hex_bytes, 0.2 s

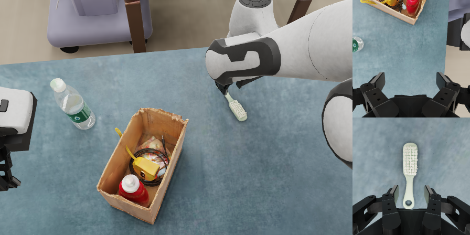R 171 786 537, 1 100 -1, -88 0 -47, 45. L -302 559 211, -1 100 -3, 8 -3 -100, 85. Camera 866, 0 88 48, 100 0 0

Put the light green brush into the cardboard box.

7F57F28488017F881878D800800800800800800003
